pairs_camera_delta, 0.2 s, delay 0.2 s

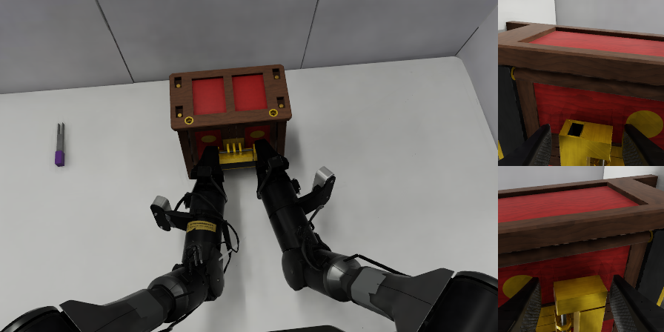R 25 -19 684, -29 -77 56, 2 58 81, 49. L -67 -6 680, 4 -81 58, -2 -59 -81, 49. Camera 760, 1 -37 -93

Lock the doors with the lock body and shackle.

R: position x=+22 y=+35 z=-28 rotation rx=+0.0 ry=-1.6 rz=-2.6 grip=-1 | L: position x=-8 y=+37 z=-32 rotation rx=+0.8 ry=+2.3 rz=+2.0 grip=+1
